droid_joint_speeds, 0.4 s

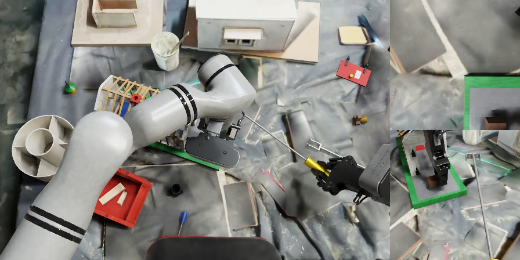R joints -13 83 -78 -109 -93 -77 128, 280 -268 81, 41 50 -76, 77 -64 0, 18. L joints 76 109 -27 31 78 74 -36, 371 -44 45, 6 -2 -100, 33 94 0, 18. Camera 108 2 853, 32 1 -95, 0 -100 -1

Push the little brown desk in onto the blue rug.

[0.00, 0.00, 0.00, 0.00, 0.00, 0.00, 0.00, 1.00, 0.03, 0.07, 0.02, -0.06, 0.01, -0.06, 0.03, 1.00]
